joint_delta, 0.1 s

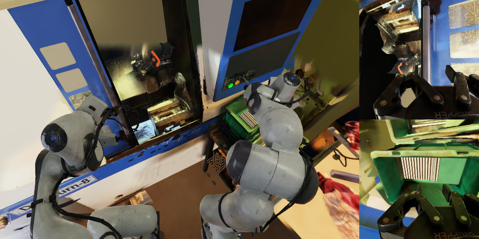R joints -14 -3 -16 -127 8 141 -64, 521 -492 294, 32 -7 -95, -43 88 -20, 49. L joints 0 -63 9 -153 -2 138 4, 396 262 527, 74 -7 -67, -1 99 -11, 62. Camera -101 -21 1164, 55 -1 -83, -7 -100 -3

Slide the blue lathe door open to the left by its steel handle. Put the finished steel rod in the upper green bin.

R501503501504501498501501 L496504503501499506501501
